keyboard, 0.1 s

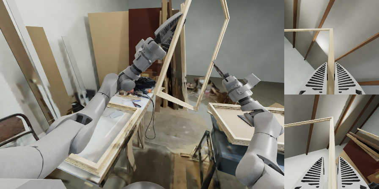R 434 141 682, -32 -55 77, 57 54 62, 44. L 140 -58 506, 65 -76 -8, -68 -53 -52, 22. Base. Camera 575, 0 45 89, 100 -1 0

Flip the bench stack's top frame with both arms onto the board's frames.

R> a2 f1 w1 z2 L> x22
